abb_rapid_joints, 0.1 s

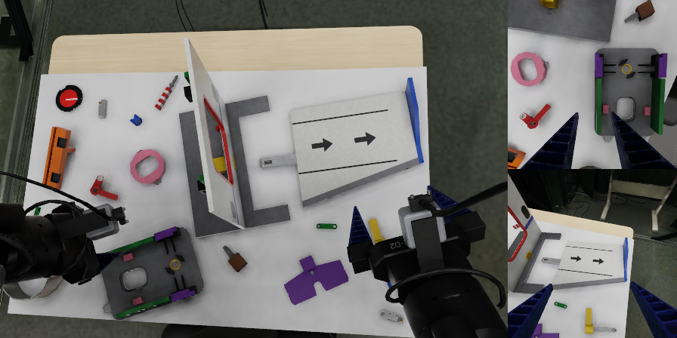R joints 49 -55 1 -133 -18 9 -70, 248 -311 201, 80 23 -56, 29 -96 1, 103. L joints 11 30 -22 -131 28 83 125, 190 141 100, 14 -32 -94, -93 -37 -1, 45. Camera 155 -203 856, 21 13 -97, 3 -99 -13
T_ROB_R: MoveAbsJ [48.9,-55.2,1.3,-132.6,-17.7,8.9,-69.6], vmax, fine, tool0;
T_ROB_R: g_MoveTo 103.4;
T_ROB_L: MoveAbsJ [11.1,30.1,-22.5,-131.2,28.3,82.7,125.4], vmax, fine, tool0;
T_ROB_L: g_MoveTo 44.6;

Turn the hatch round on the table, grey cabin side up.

T_ROB_L: MoveAbsJ [10.5,29.7,-24.7,-131.2,26.9,83.6,125.5], vmax, fine, tool0;
T_ROB_L: g_MoveTo 42.4;
